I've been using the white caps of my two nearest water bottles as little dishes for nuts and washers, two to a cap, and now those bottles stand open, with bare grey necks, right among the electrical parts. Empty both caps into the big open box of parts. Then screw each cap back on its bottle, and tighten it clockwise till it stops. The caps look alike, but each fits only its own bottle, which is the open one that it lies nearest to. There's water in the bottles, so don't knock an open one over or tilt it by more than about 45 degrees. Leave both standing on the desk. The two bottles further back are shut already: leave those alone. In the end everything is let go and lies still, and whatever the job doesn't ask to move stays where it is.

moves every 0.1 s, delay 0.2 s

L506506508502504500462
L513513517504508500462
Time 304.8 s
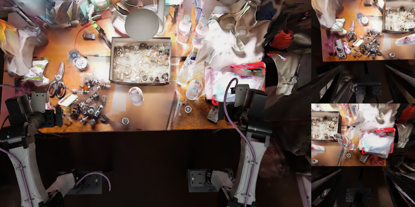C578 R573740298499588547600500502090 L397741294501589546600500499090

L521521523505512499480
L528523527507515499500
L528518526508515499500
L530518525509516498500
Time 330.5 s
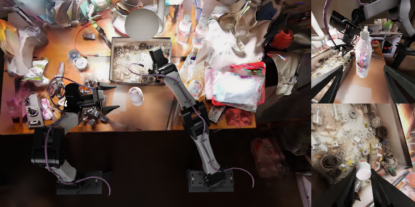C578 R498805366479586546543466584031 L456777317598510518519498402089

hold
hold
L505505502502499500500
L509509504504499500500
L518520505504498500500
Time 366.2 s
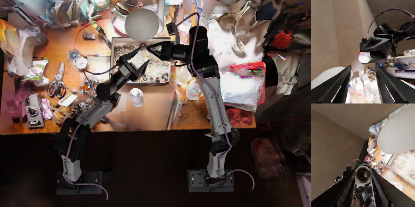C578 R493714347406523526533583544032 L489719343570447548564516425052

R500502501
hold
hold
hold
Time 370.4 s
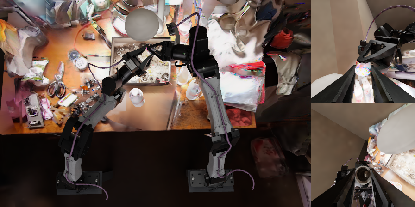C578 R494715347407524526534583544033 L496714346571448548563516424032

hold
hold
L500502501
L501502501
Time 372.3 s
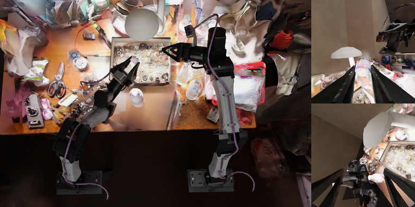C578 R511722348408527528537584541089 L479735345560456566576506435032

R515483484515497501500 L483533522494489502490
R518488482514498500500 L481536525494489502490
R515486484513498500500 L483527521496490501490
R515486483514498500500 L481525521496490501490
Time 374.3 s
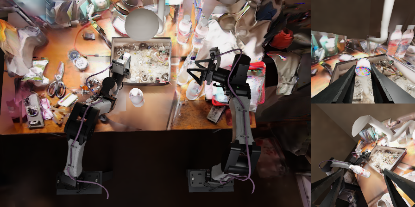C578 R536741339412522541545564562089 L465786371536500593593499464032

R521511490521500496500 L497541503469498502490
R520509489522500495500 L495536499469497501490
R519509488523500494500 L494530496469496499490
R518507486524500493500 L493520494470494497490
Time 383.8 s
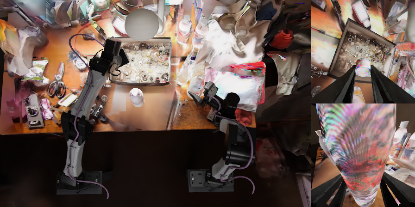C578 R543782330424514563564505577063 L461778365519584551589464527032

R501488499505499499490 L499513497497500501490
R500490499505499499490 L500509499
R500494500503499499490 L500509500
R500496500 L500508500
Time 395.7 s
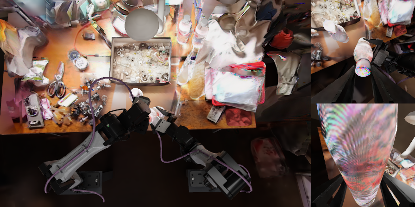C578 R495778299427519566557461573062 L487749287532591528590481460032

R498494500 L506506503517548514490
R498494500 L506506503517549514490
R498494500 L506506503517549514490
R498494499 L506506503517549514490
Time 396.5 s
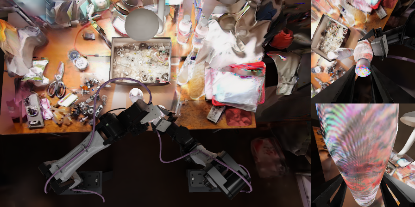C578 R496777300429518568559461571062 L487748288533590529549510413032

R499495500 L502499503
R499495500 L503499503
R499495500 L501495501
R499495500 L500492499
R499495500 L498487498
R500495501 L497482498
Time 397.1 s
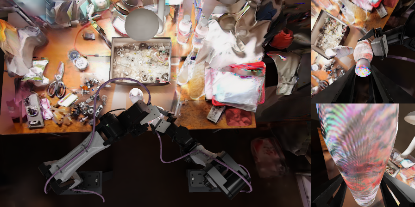C578 R495778298427518566557462573062 L487749287532591528551509414032

R501497502 L498484499
R503501503 L500488500502502499490
R504506503499502498490 L501493500502503499490
R504508503498502497490 L502495500502502499490
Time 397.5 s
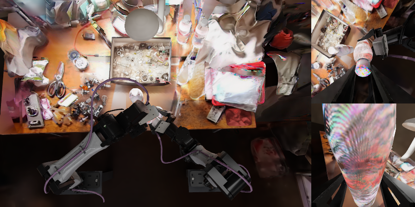C578 R493774298425514565556461573062 L485746286531591528552509415032

R504508503498502497490 L501495501502502499490
R504508503498502497490 L501495501
R504508502498502497490 L501495501
R504508502498502497490 L501495501
R504508502498502497490 L501495501
R504508502498502498490 L501495501
R504508502497502498490 L501496501
R503509501497501498490 L501496501
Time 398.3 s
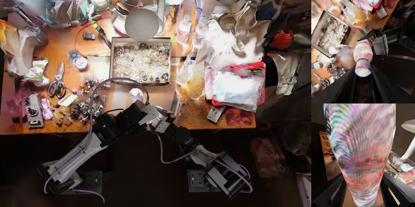C578 R493774298425513565556460572062 L485745286532591528551509415032

R503509501497501498490 L501497500
R503509500497501498490 L501497500
R502510500497501498490 L501498500
R502510500497501498490 L501498500
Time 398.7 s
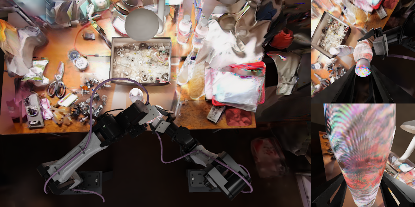C578 R494773299426513566557460572062 L485745287532590529551509414032

R502510500497501498490 L501498500
R502509500497501498490 L501498500
R502509500497501498490 L500498500
R502509500497501498490 L500498500
R502509499497501498490 L500498500
R502509499497501498490 L500498500
R502509499497501498490
R502509499497501498490
R502509499497500498490
R502509499497500498490 L500498500500500499514
R501509499497500498490 L500498500500500499511
R501509499497500498490 L500498500500500499509
R500496502 L499501499498497499500
R498481505506501506490 L498504498497496500500
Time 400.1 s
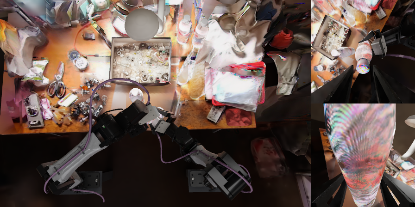C578 R495781297427523564554462575062 L486743287534589530547512412042

R497475505507501507490 L498505498497496500500
R497475505507501507490 L496501496496495500500
R497477505507501507490 L494497494496496501500
R498478505507501506490 L491490491496496501500
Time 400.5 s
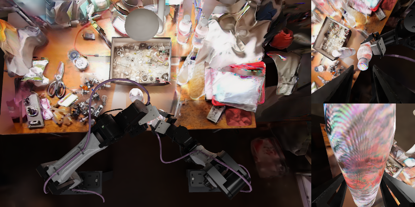C578 R495781297427524564554462575062 L486743287534589530548511413042

R498481504505501505490 L489484490496496500500
R502487510501499505490 L488485493497495500510
R505490517498497506490 L487489496497495500510
R513493526495496507490 L485493499497495500506
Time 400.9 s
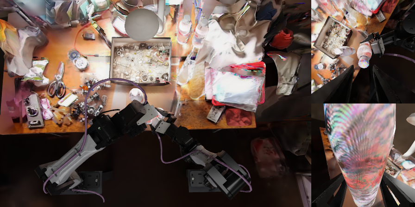C578 R494778298426518565555461574062 L485738286534589531551510414044

R519499531492496506490 L483494504498494500500
R516507524491494504490 L484495505499494499500
R517512519489493504490 L485495507499494498500
R519516517488493504490 L485496508500494498500
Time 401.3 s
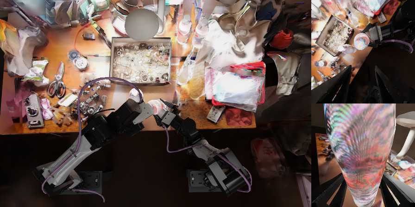C578 R502772310426512567560467573062 L481735287534588532555509417051

R523517519487494504490 L485498510500493497500
R528516520488495504490 L485500511500493497500
R529515517488494505490 L485501512500492497500
R530516514487494505490 L486501513500492497500
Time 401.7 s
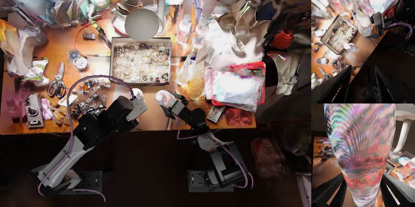C578 R509773317425512565561475575062 L477732289535587536560509420051

R531517511487494505490 L486501513500493497500
R532517509486494506490 L486501513501493496500
R533519507486494506490 L485501513501493496500
R534522505486494507490 L485501512501493496500
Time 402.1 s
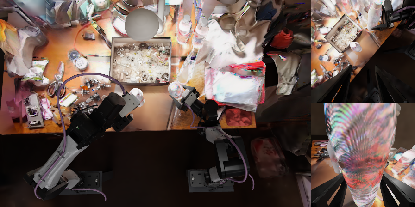C578 R524772326425510565563482575062 L471731294534585540567508426051

R535523503486494507490 L485500513501493496500
R532522501487494507490 L487501512501493496500
R525527502491496505490 L484500512502492496500
R519533503494498504490 L482499512502492495500
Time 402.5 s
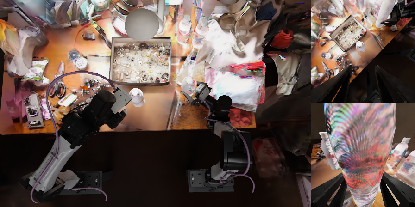C578 R536775329425509565564490576062 L465730296534583544572508431051

R508542501494498503490 L482499511502492495500
R501543498493497502490 L484499510502493496500
R498535497494497502490 L489501508501495497500
R497528497495497501490 L495503506500497498500
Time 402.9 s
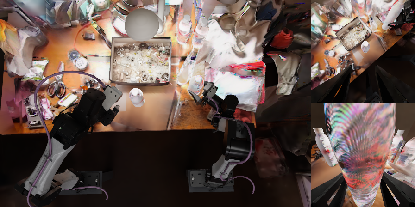C578 R543783332425509565565495576062 L459729299533580550578507437051

R497525496495497501490 L499504505
R497525495494497501490 L501505504
R496525494493497502490 L502505503
R496523493492498502490 L501505503
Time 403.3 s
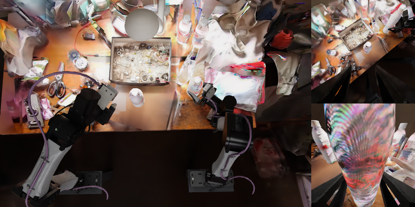C578 R543788333425509565565495576062 L457728300533579552580506440051

R497523493492498502490 L501505503
R497523493492498501490 L501505503
R498526493491498501490 L501505502
R497525493491498501490 L501503502
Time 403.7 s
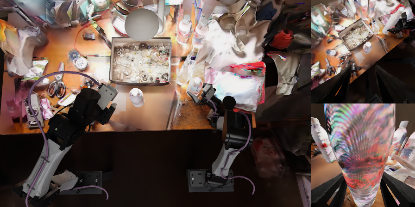C578 R543790333424508565565495576062 L457728301533579552580506440051

R497522493491498501490 L501503501
R497519493492498501490 L501502501
R498518493493498501490 L501502501
R498518493492498501490 L500502501
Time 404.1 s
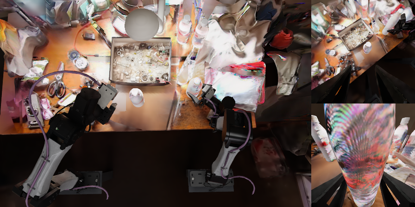C578 R543792332424509565565497576062 L457728301533579552580505440051

R497518493492498501490 L500502501
R497517493492498501490 L500502501
R498514494493498501490
R498511495495499501490
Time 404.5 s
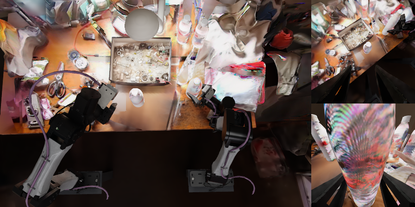C578 R542794332424510564564498576062 L457729301533579552580505440051

R498507496497499500490
R499503497
R500503498
R500503498
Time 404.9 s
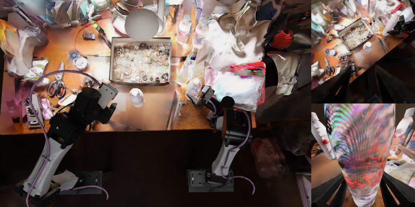C578 R542796331423511563564501577062 L457729301533579551580505440051

R500503498
R500503498
R500503498
R499503498
R500503498
R500503499
R500502499
R500502499
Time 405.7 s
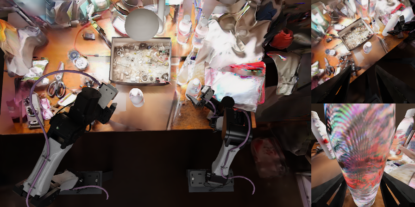C578 R542796331423511563563500578062 L457729301533579551580505440051

R500502499
R500502499
R500502499
R500502499
R500502499
R500502499498500501528
R500502500498500501528
R500502500499500501524
R501496504503500499500
R501494505505500499500
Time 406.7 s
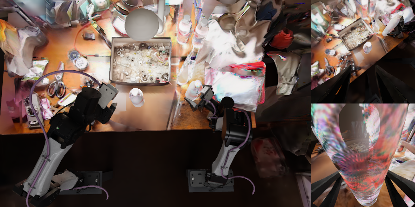C578 R542798330423514562563505577088 L457729301533579551580505440051

R501494504505500499500
R501493504505500499500
R501494504505500499500
R500495503504500499500
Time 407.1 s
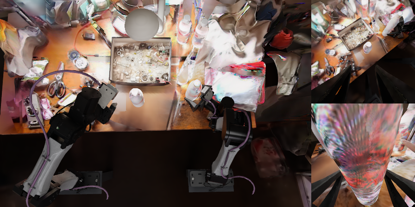C578 R542798330423514562563506577089 L457729301533579551580505440051

R504497497
R507500491501499500500
R514500483
R520500477498498500500
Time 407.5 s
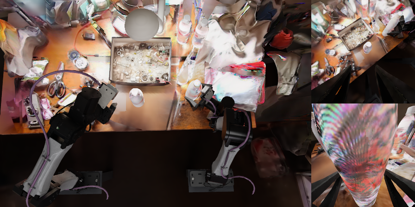C578 R542796330423512562563502578089 L457729301533579551580505440051

R524496474
R524490475498499500500
R519489477
R519484476499499500500
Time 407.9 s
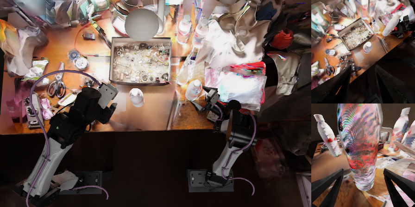C578 R549796325423512563563503577089 L457729301533579551580505440051

R523479476499499500500
R517484480
R507492486
R496505489495497502500
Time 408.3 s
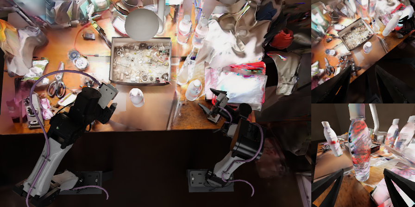C578 R558789320424511565565499576089 L457729301533579551580505440051

R494508491494498502500
R495506493496498502500
R495505494496499502500
R496503495497499501500
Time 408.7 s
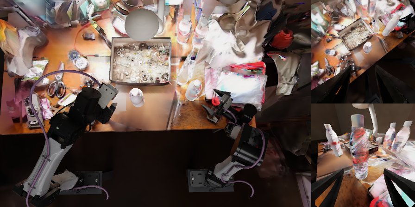C578 R560787319424511564565499576089 L457729301533579551580505441051

R497502496
R498500498
R498498499
R499498500
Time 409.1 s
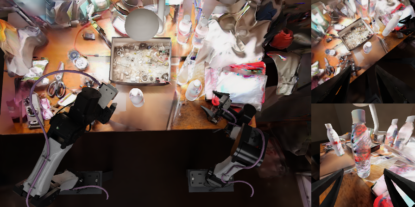C578 R559789317424512563564503577089 L457729301533579551580505441051

hold
hold
hold
hold
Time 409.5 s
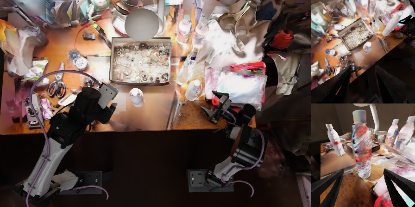C578 R559788317423512563564503577089 L457729301533579551580505440051

hold
hold
hold
hold
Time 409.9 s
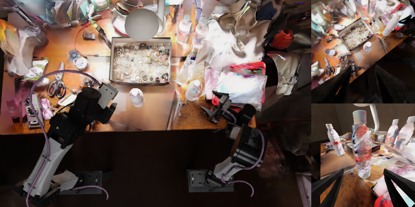C578 R559788317423512563564503577089 L457729301533579551580505441051

hold
hold
hold
hold
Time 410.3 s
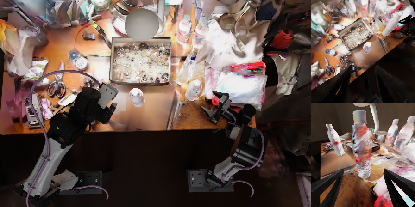C578 R559788317423512563564503577089 L457729301533579551580505441051

hold
hold
hold
hold
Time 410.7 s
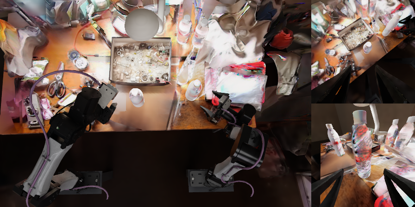C578 R559788317423512563564503577089 L457729301533579551580505441051

done
